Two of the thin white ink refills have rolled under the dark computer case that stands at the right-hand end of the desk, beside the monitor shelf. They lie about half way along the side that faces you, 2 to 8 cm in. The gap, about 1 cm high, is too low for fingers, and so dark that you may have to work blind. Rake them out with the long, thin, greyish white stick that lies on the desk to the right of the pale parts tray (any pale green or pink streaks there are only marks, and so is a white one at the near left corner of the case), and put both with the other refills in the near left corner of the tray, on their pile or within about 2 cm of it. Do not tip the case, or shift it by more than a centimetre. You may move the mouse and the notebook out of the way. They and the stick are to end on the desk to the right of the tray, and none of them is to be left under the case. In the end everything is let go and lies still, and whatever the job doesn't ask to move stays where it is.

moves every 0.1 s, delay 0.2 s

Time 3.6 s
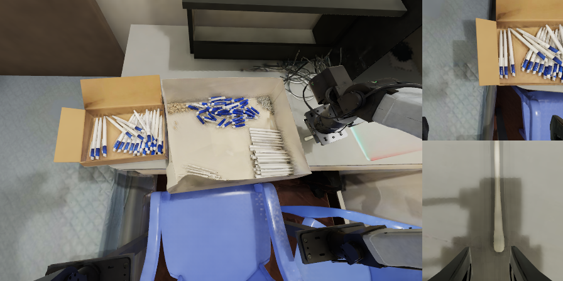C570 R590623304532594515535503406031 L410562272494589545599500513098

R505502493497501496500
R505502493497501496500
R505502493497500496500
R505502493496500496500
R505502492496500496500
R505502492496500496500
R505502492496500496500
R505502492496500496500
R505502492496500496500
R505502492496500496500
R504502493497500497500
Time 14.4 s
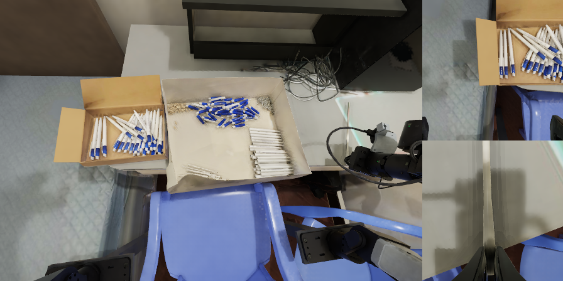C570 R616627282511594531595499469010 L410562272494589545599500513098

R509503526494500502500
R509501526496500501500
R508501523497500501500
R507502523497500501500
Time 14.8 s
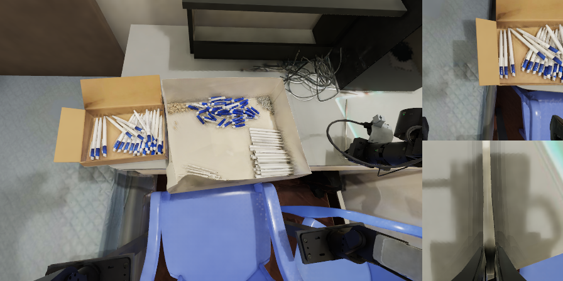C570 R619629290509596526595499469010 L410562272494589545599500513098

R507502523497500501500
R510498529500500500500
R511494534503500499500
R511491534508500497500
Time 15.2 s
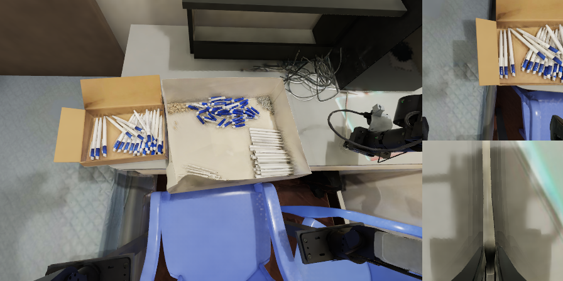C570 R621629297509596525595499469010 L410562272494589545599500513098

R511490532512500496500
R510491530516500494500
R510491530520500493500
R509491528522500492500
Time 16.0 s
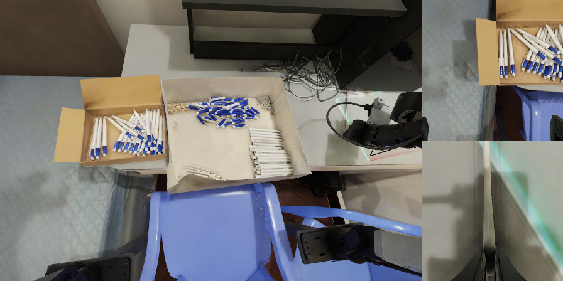C570 R624631306515589542595499469010 L410562272494589545599500513098

R511478534528500490500
R508488524521500493500
R505498515514500495500
R507497521509500497500
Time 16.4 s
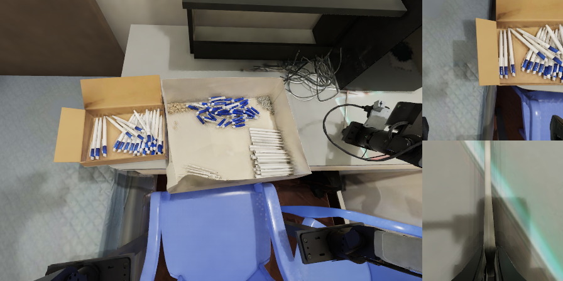C570 R625632310519580556595499469010 L410562272494589545599500513098

R510497529505500498500
R512497536502500499500
R513498538
R512500536500500500500
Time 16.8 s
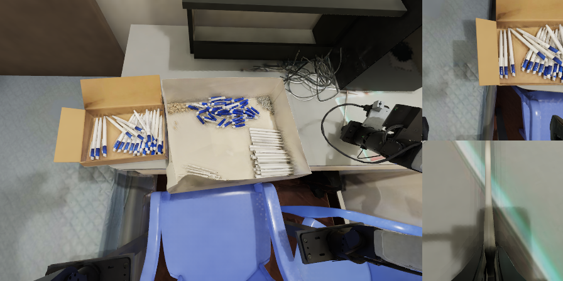C570 R627632315520577560595499469010 L410562272494589545599500513098

R511503534
R511505533
R510507529
R508507524
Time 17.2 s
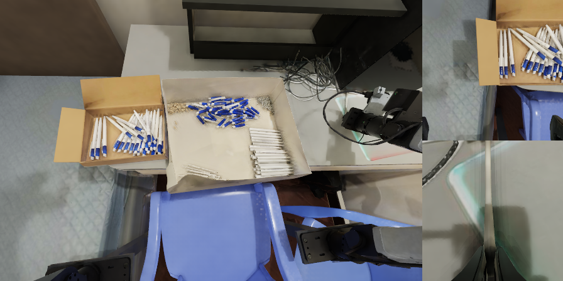C570 R631632326521576561595499469010 L410562272494589545599500513098

R506505519
R505503516
R504502514
R504503512499500500500
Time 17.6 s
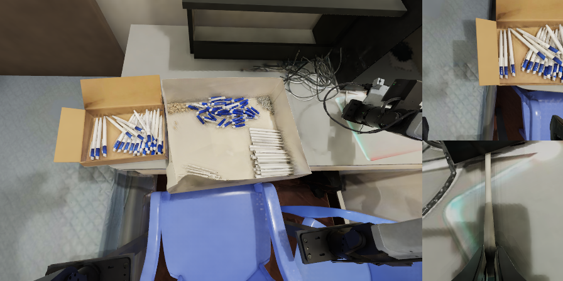C570 R633632333521576561595499469010 L410562272494589545599500513098

R504503512
R504502512501500500500
R504501513
R504501512
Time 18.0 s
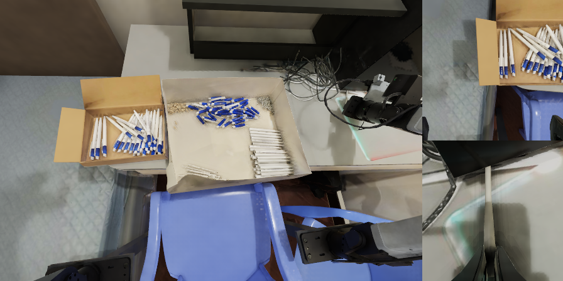C570 R634631335521576561595499469010 L410562272494589545599500513098

R503501511
R503501509
R502501507
R502501507
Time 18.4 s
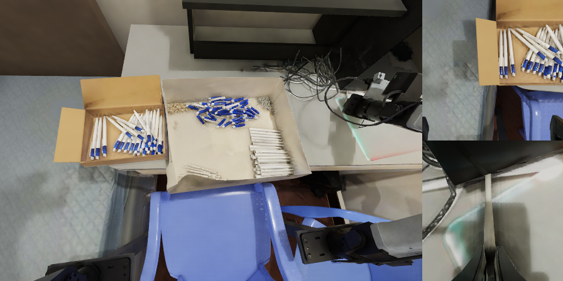C570 R634631337520576561595499469010 L410562272494589545599500513098

R502501507
R502501507
R502501507
R502501506
R501501504
R500501502
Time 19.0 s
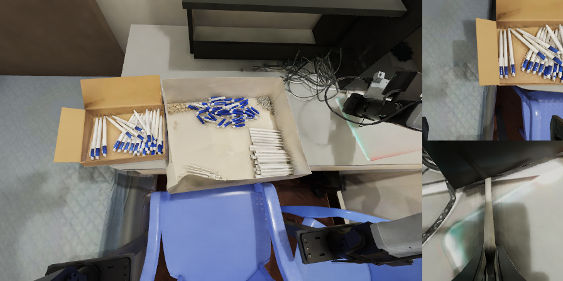C570 R634631338520576561595499469010 L410562272494589545599500513098

hold
hold
hold
hold
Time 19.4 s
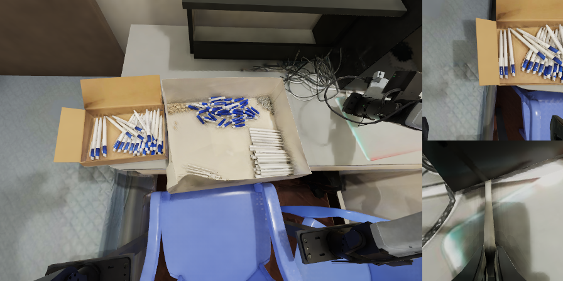C570 R635632338520576561595500469010 L410562272494589545599500513098

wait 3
R501505499499502500500
R503509497497504500500
R506510496496507500500
R508510495495509500500
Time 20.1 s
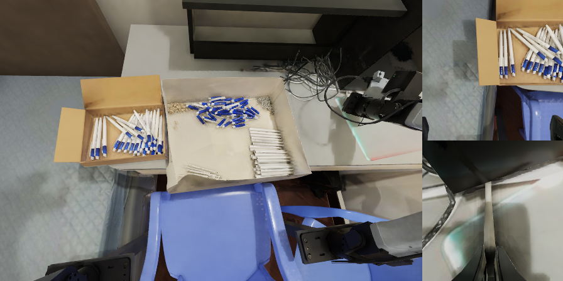C570 R635632339521576562595500469010 L410562272494589545599500513098

R509510492495512500500
R510510490494514501500
R510510488493515501500
R510511488493516501500
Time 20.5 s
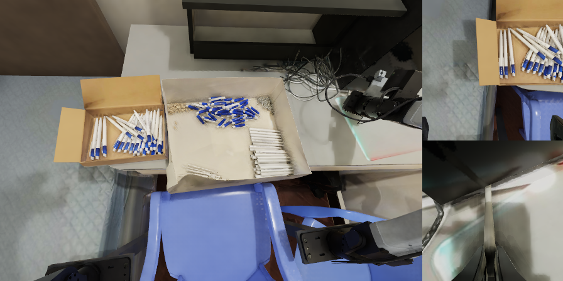C570 R637632340525576560593500462010 L410562272494589545599500513098

R509511488493516501500
R508511487493516502500
R508511487493516502500
R507511486492517502500
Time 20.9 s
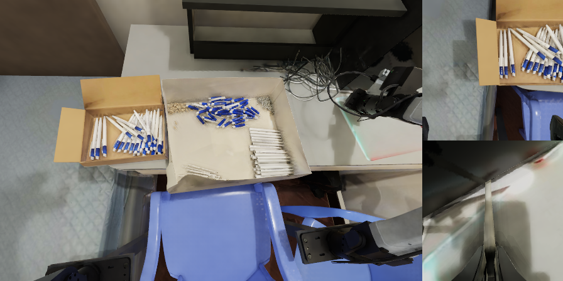C570 R641632340533577555586500449010 L410562272494589545599500513098

R505511485492517502500
R503511484492517502500
R502511483492516501500
R502510483492517501500
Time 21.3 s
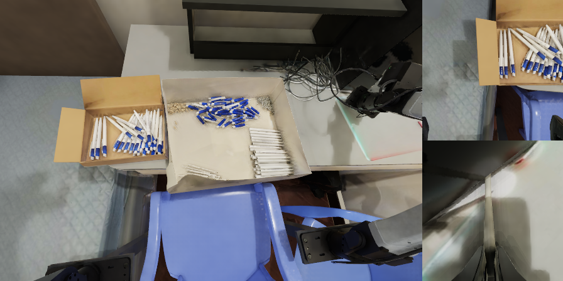C570 R643632340538578550579501439010 L410562272494589545599500513098

R503510482492517501500
R503510481492517502500
R503510479492517502500
R502510478492517502500
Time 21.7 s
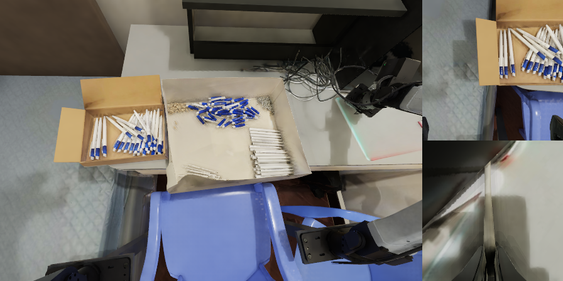C570 R644632340544579543569501427010 L410562272494589545599500513098

R501510477492517502500
R501510476492516502500
R501509474492516502500
R501509473492516502500
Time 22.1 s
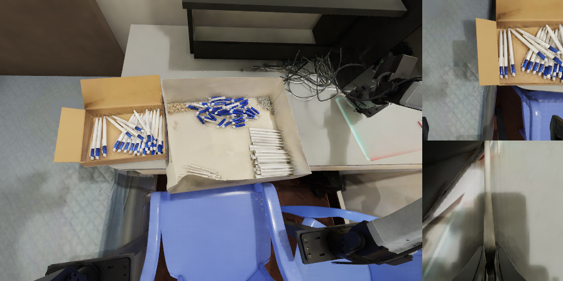C570 R645632338547580536558502418010 L410562272494589545599500513098

R501509473492516502500
R501509474492516502500
R502506476493514502500
R503504478494513502500
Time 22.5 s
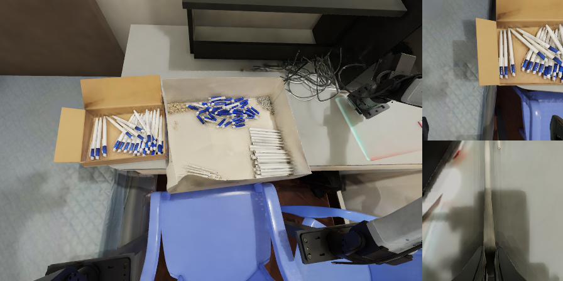C570 R646632335550582529546503411010 L410562272494589545599500513098

R504504475494510502500
R505503473495508502500
R505503467494506502500
R506504460493506502500
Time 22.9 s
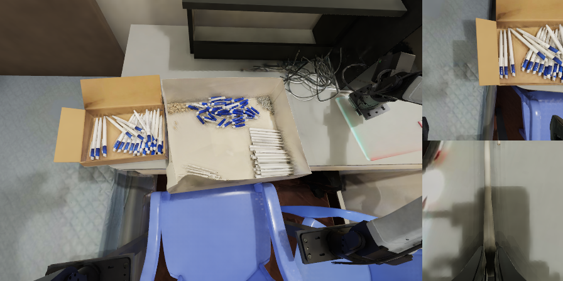C570 R646632333550583525539505408010 L410562272494589545599500513098

R506504454493505503500
R505504454493505503500
R503504456493504504500
R503504457493503504500
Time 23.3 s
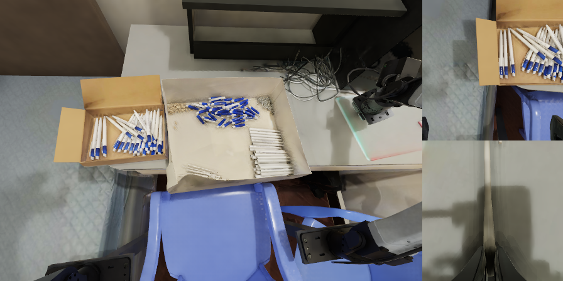C570 R648632327550584523535505406010 L410562272494589545599500513098

R496509455490502504500
R490513452487502505500
R486513467487502505500
R485512480487503505500
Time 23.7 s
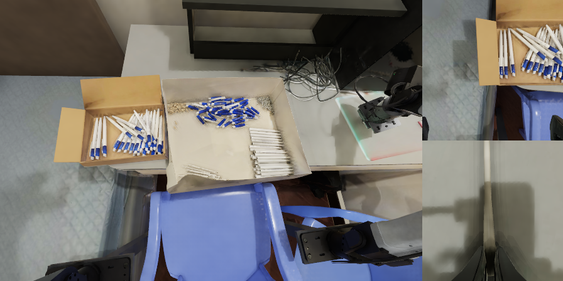C570 R649632319549585520532505405010 L410562272494589545599500513098

R485510493487504505500
R486508502488504504500
R487508501489503504500
R490505498491503503500
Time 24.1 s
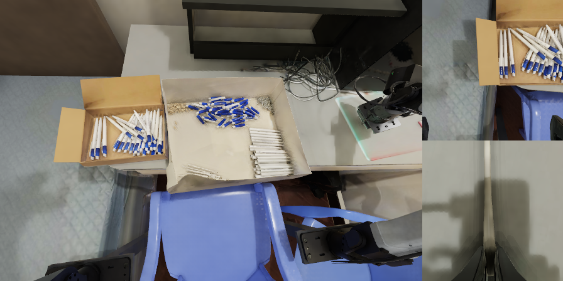C570 R648632321548587516529501404010 L410562272494589545599500513098

R493503495493503502500
R495502496494502501500
R495501497495501501500
R496500497495501500500
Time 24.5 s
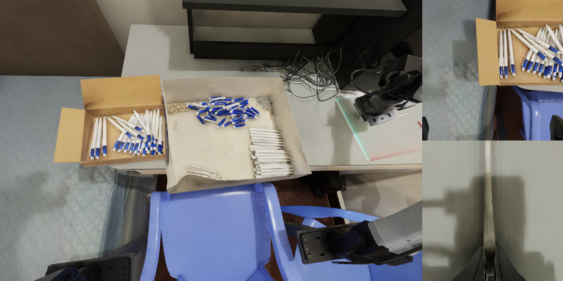C570 R647632325547587514527501404010 L410562272494589545599500513098

R497499498496501500500
R497499498496501500500
R498499498496501500500
R497500497496501500500
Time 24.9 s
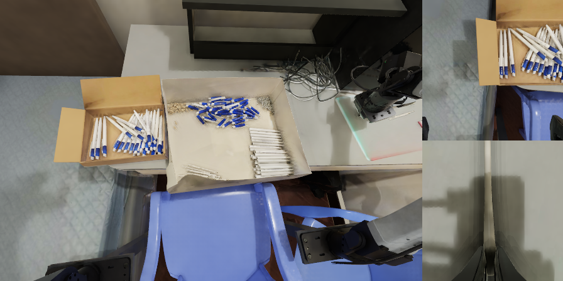C570 R647631327547587514526502404010 L410562272494589545599500513098

R497501495496501500500
R496502492495501500500
R496502491495500500500
R496503491495500500500
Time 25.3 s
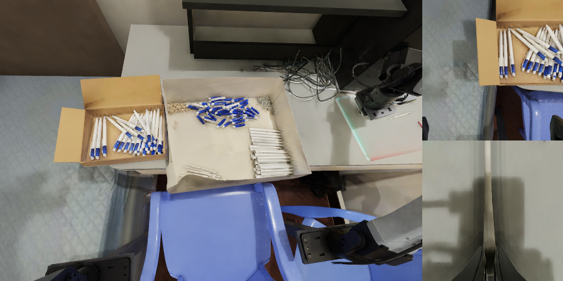C570 R647630329547587515526502403010 L410562272494589545599500513098

R496503491495500500500
R496503491495500500500
R496503491495500500500
R496502491495500500500
R496502491495500500500
R497502492495500500500
R498502493496501500500
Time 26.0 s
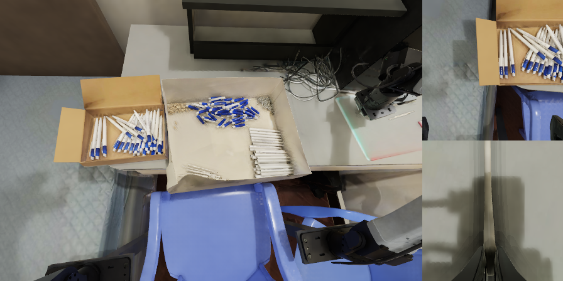C570 R647631329547587514526502403010 L410562272494589545599500513098

R499501494497501499500
R499501494497501499500
R499501494497500499500
R499501494497500499500
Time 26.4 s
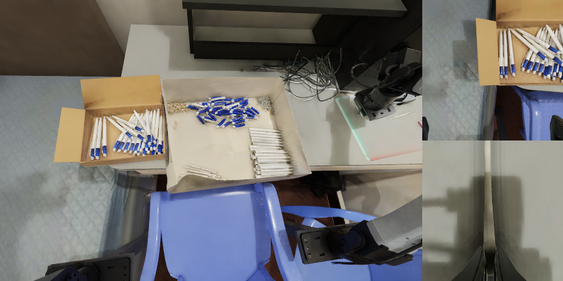C570 R647631328546588513526501403010 L410562272494589545599500513098

R499501494497500499500
R499501494497500499500
R499501494497500499500
R499501494497500499500
R500501494497501499500
R501501495
R501500496
R501500498
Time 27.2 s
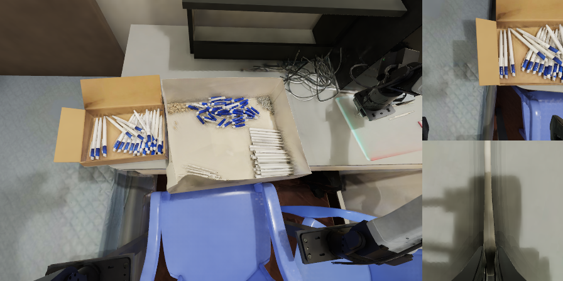C570 R646631328546588512526499403010 L410562272494589545599500513098

R501500498
hold
hold
R502500499500500500520
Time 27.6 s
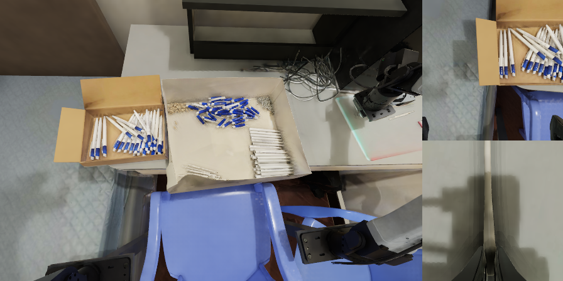C570 R646631327546588511526498403010 L410562272494589545599500513098

R502500499500500499520
R501500499500500500512
hold
hold
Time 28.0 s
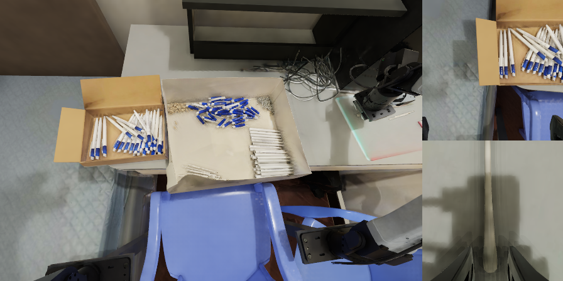C570 R646631327546588511526498403028 L410562272494589545599500513098

hold
R506489493498501501500
R510477488496501502500
R523468491498500502500
R537462496501499502500
R546469497502498503500
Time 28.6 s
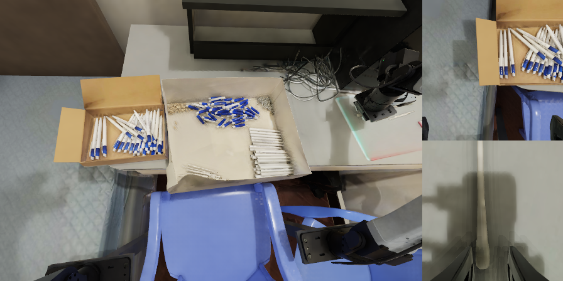C570 R647629325546589507526495403028 L410562272494589545599500513098

R546478496501496503500
R530488497500495503500
R528498498499494504505
R529504498498494505505
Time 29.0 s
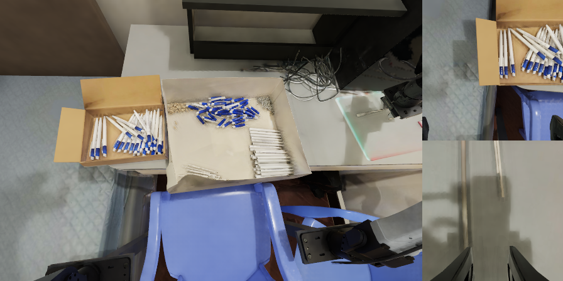C570 R663620324546588509523497403028 L410562272494589545599500513098

R525504501498495505500
R527501499499496504500
R524498501500496503500
R521496503501495503500
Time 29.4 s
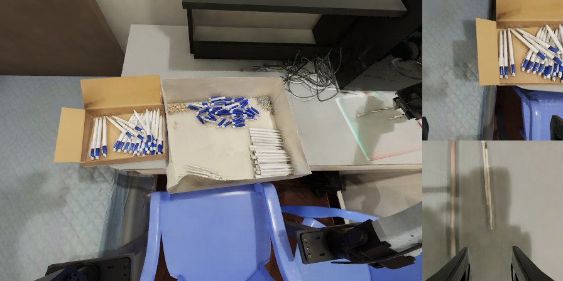C570 R671621323543590508526496404033 L410562272494589545599500513098

R519497503501496503500
R515497504501496502500
R512497505501497502500
R509497506502497501500
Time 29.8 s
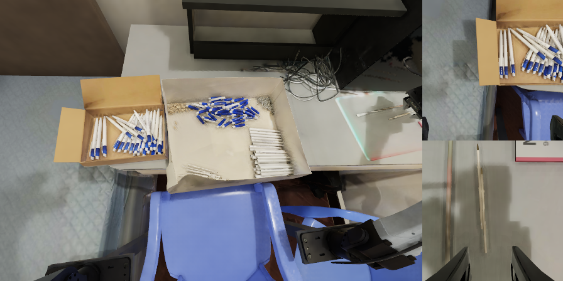C570 R678620323542590509528496404033 L410562272494589545599500513098

R509496506502497501500
R509496505502498501500
R511496505503498500500
R510497505
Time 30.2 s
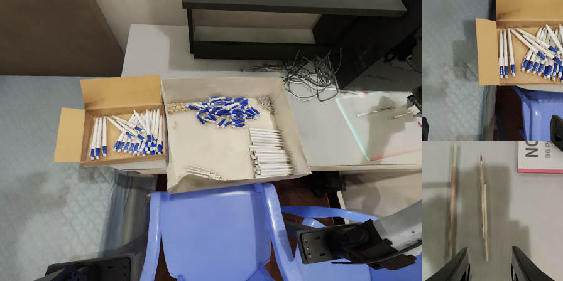C570 R680619325543590510530496405033 L410562272494589545599500513098

R508498503
R506498504
R505499503
R504499503
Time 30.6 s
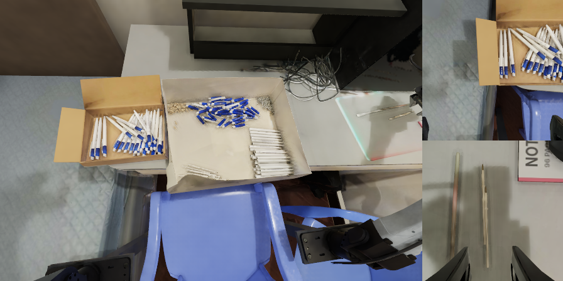C570 R682618325543590510530497405033 L410562272494589545599500513098

R504499503
R504499503
R504499503
R504499503
R503500502
R501501502
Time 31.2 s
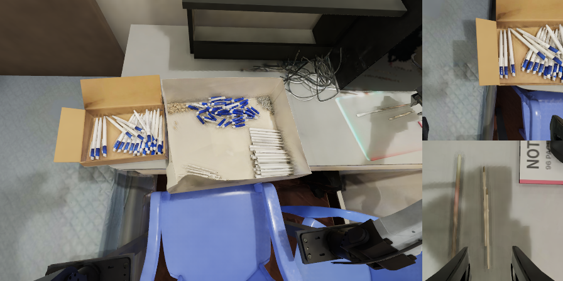C570 R682618326543590512531498405033 L410562272494589545599500513098

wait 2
R502503502
R503505502
R504505502
R505505502
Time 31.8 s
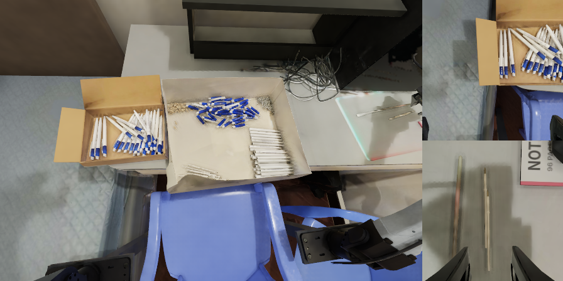C570 R683618326542590512531498405033 L410562272494589545599500513098

R507505503
R506504503
R506504504
R506505503
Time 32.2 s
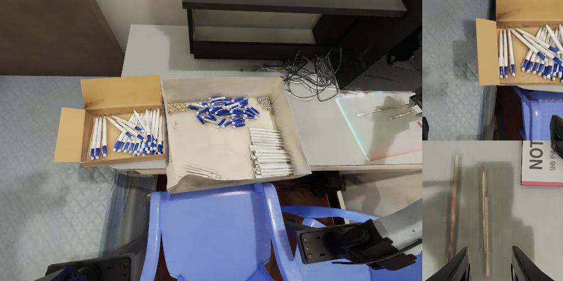C570 R684621326541590511531498405033 L410562272494589545599500513098

R506504504
R506505503
R507505503
R506503503
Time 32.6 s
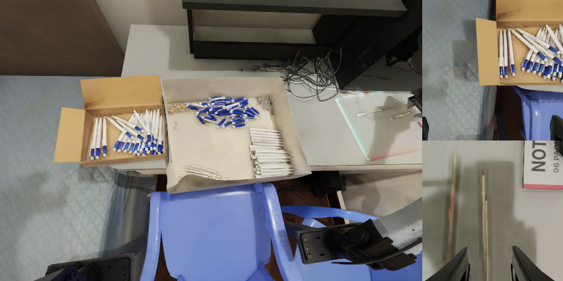C570 R685623326541590511531498405033 L410562272494589545599500513098

R505505503
R503506503
R502506503
R502509502
